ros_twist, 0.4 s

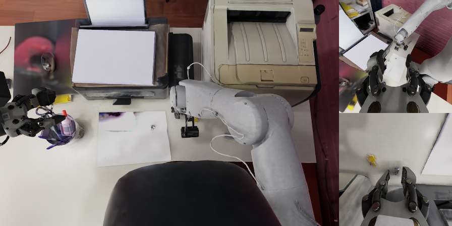R 419 -62 14, 0 -1 -100, -4 100 -1, 32. L 344 272 457, 38 -85 -36, -88 -46 16, 55. Camera 188 5 1017, 23 -1 -97, -4 -100 0

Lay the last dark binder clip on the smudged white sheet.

right_twist: {linear: {x: 0.002, y: -0.001, z: 0.000}, angular: {x: 0.00, y: -0.01, z: 0.00}}
right_gripper: {position: 0.000}
left_twist: {linear: {x: 0.000, y: 0.000, z: 0.000}, angular: {x: 0.00, y: 0.00, z: 0.00}}
left_gripper: {position: 0.056}
